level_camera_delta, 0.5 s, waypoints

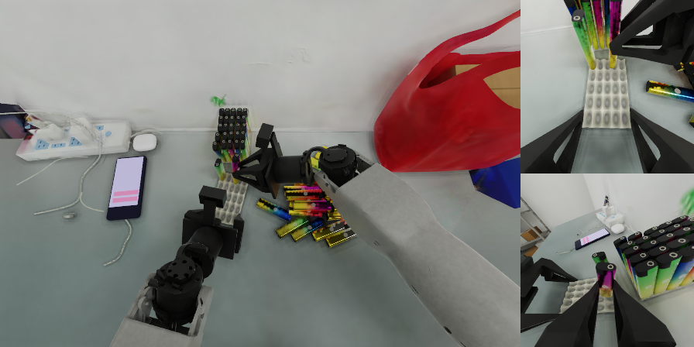R -50 478 233, -93 34 14, 25 28 93, 21. L -87 518 143, 14 70 70, 98 1 -21, 69. Camera 532, -1 90 43, 100 1 0

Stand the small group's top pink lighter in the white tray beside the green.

R493491502501499503489 L501502498499500499496
